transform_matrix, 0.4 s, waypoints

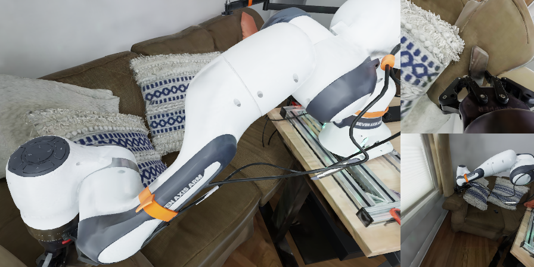R 820 202 296, 26 -6 -96, 25 97 1, 47. Camera 557 460 844, -13 -74 -66, -98 17 0
matrix: -0.931 0.250 0.264 0.820 0.244 0.968 -0.057 0.202 -0.270 0.012 -0.963 0.296; gripper: 0.047

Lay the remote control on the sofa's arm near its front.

matrix: -0.932 0.255 0.257 0.823 0.245 0.967 -0.071 0.207 -0.266 -0.003 -0.964 0.298; gripper: 0.007
